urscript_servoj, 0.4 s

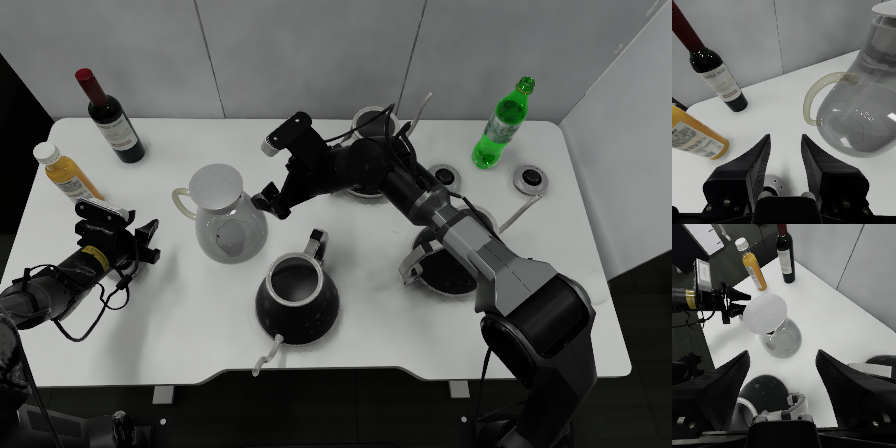R joints 39 113 -100 29 47 -30, 375 71 234, 25 66 -71, 82 -53 -21, 84. L joints 20 93 -28 55 -37 -20, 367 325 108, 81 -22 -55, -34 -93 -12, 38. Camera -3 2 850, 45 -4 -89, 0 -100 4
servoj([0.6721, 1.9719, -1.7402, 0.5077, 0.8277, -0.5257]) # right
rq_move(43) # right
servoj([0.3538, 1.6227, -0.4973, 0.9586, -0.6535, -0.3500]) # left
rq_move(159) # left

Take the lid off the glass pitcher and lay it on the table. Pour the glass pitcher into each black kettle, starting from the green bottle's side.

servoj([0.8993, 2.2252, -2.2013, 0.0307, 0.8365, -0.0412]) # right
rq_move(0) # right
servoj([0.3302, 1.7071, -0.5316, 1.0075, -0.8726, -0.3899]) # left
rq_move(161) # left
